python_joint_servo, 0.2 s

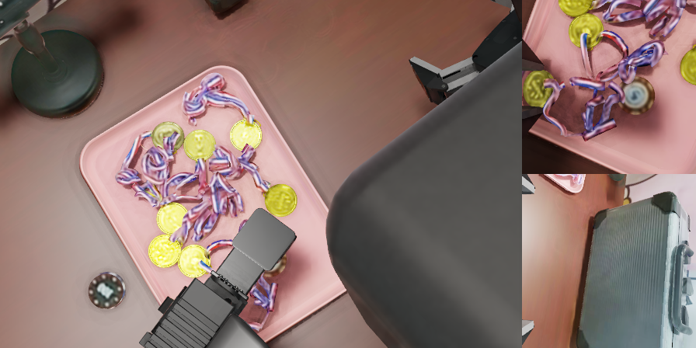R joints 57 -10 -3 -141 -7 28 4, 260 -224 148, 80 15 -58, 17 -99 -1, 107. L joints 20 26 -48 -121 -84 69 -83, 159 153 32, 0 0 -100, -96 -29 0, 35. Camera 132 101 946, 14 -11 -98, -60 -80 0
right.servo_j([0.987, -0.176, -0.053, -2.459, -0.117, 0.485, 0.075])
right.gripper.move(0.107)
left.servo_j([0.341, 0.454, -0.832, -2.107, -1.470, 1.205, -1.454])
left.gripper.move(0.035)

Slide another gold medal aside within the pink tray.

left.servo_j([0.352, 0.467, -0.815, -2.114, -1.444, 1.200, -1.432])
left.gripper.move(0.024)
